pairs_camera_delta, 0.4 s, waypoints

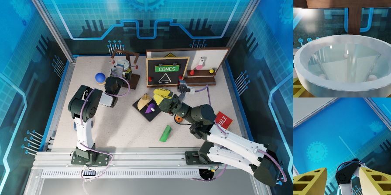R 39 -12 631, -84 -51 -20, 3 -42 91, 40. L -144 -179 1029, 26 -84 47, 96 23 -13, 59. Camera 961, -1 -50 -87

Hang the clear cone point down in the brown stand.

R: position x=+0 y=+0 z=+0 grip=+1 | L: position x=+9 y=+2 z=-7 rotation rx=+0.5 ry=+0.1 rz=-0.1 grip=-7
